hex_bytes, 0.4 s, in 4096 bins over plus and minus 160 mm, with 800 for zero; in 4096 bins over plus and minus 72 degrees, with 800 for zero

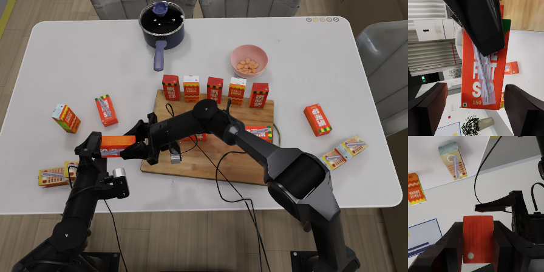R -194 666 287, -93 31 -22, 12 -30 -95, 29. L -254 646 273, -1 30 95, -12 95 -30, 71. Camera 863, 0 90 43, 100 0 0

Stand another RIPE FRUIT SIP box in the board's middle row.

8127CC61D82988E41BB7674B7997A57AD7AA5E619A
